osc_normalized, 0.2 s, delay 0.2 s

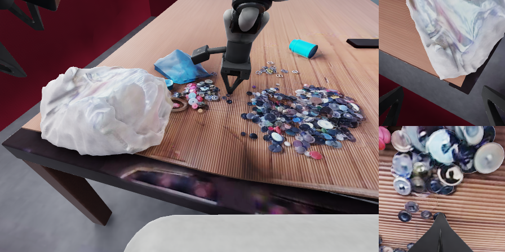R 498 -53 18, 1 1 -100, 99 -17 1, 0. L 350 311 199, 40 -1 -92, -92 1 -40, 89. Base. Camera 62 60 317, 70 0 -71, 0 -100 0

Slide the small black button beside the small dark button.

[-0.051, -0.019, -0.003, 0.004, -0.002, 0.003, 1.00, 0.000, 0.000, 0.000, 0.000, 0.000, 0.000, -0.99, 0.000, 0.000, 0.000]
